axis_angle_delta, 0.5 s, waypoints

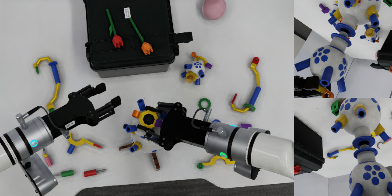R 312 15 265, 37 79 -49, -91 42 0, 36. L 367 101 255, 51 -81 -29, 67 59 -46, 51. Camera 160 27 977, 27 -1 -96, -5 -100 0

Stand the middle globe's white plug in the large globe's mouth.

right position: 0.0 -0.1 -1.0; rotation: -0.68 -0.58 -0.45 0.2; gripper: 0.0
left position: 0.0 0.0 0.0; rotation: -0.61 0.04 -0.79 0.1; gripper: 5.2
